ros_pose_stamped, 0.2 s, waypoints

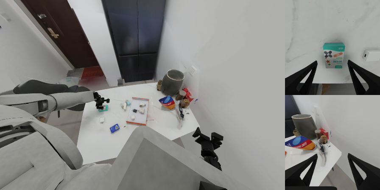R 444 -245 314, 94 -1 -34, 0 -100 2, 89. L 267 694 69, 1 0 -100, -77 -64 -1, 84. Base. Head 31 55. Camera 121 80 909, 50 29 -81, 51 -86 2
right_pose: {position: {x: 0.4435, y: -0.2449, z: 0.3138}, orientation: {x: 0.819, y: 0.004, z: 0.573, w: 0.006}}
right_gripper: {position: 0.0892}
left_pose: {position: {x: 0.2672, y: 0.6937, z: 0.0695}, orientation: {x: -0.906, y: 0.423, z: -0.003, w: 0.002}}
left_gripper: {position: 0.0841}
base: {forward: 0.0000, left: 0.0000, turn_left: 0.000}
head: {pan: 0.546, tilt: 0.952}

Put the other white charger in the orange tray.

right_pose: {position: {x: 0.4436, y: -0.2448, z: 0.3137}, orientation: {x: 0.819, y: 0.004, z: 0.574, w: 0.006}}
left_pose: {position: {x: 0.2637, y: 0.6891, z: 0.0806}, orientation: {x: -0.902, y: 0.432, z: -0.005, w: -0.003}}
left_gripper: {position: 0.0778}
